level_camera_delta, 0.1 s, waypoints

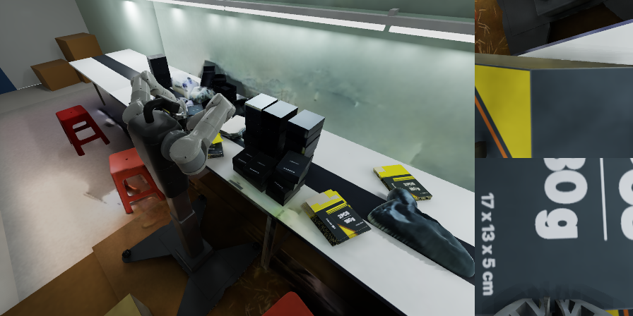R -281 916 1081, -14 96 25, 88 1 47, 0. L -358 919 1207, 27 86 -44, -44 52 74, 80. Camera 974, -1 67 74, 100 1 0

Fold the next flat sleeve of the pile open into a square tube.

R498496504498500498501 L496503503491499495500
